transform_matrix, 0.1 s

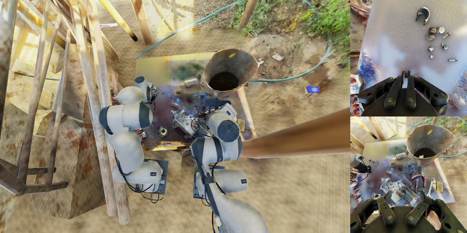R 347 -150 397, 49 0 -87, 2 -100 1, 89. L 571 315 22, -1 0 -100, 52 -85 -1, 14. Camera 65 -9 1125, 33 7 -94, 10 -99 -4
right matrix: 0.870 0.018 0.492 0.347 0.020 -1.000 0.002 -0.150 0.492 0.008 -0.871 0.397; gripper: 0.089
left matrix: 0.853 0.522 -0.012 0.571 0.522 -0.853 0.002 0.315 -0.009 -0.008 -1.000 0.022; gripper: 0.014

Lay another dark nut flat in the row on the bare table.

left matrix: 0.865 0.502 -0.002 0.576 0.502 -0.865 -0.007 0.316 -0.005 0.005 -1.000 0.023; gripper: 0.000
